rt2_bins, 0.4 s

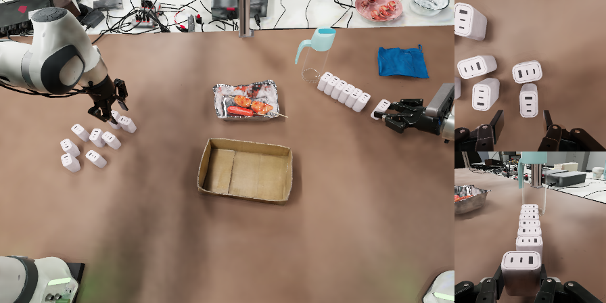R 542 -441 51, 59 68 -43, 76 -65 0, 44. L 496 405 95, -1 0 -100, 92 -40 -1, 54. Camera 7 0 782, 46 7 -89, 4 -100 -5

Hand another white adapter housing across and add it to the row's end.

0 128 128 128 128 128 128 243 128 128 128 128 128 127 101
